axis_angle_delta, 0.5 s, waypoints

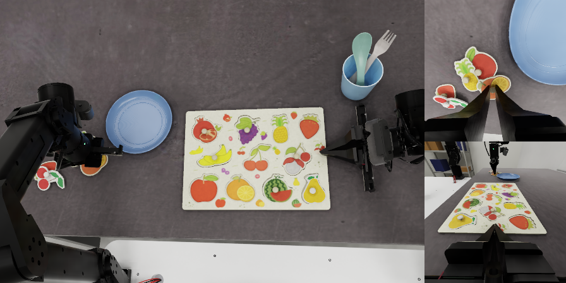R 266 -110 13, -3 93 -37, 100 3 0, 0. L 246 382 21, 4 10 -99, -1 -99 -10, 11. Camera -3 1 842, 33 14 -93, 4 -99 -13

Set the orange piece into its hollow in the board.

right position: 0.0 -0.3 -0.8; rotation: -0.98 0.10 -0.19 2.6
left position: -0.1 -0.3 1.6; rotation: -0.96 0.21 -0.17 0.7; gripper: 0.0
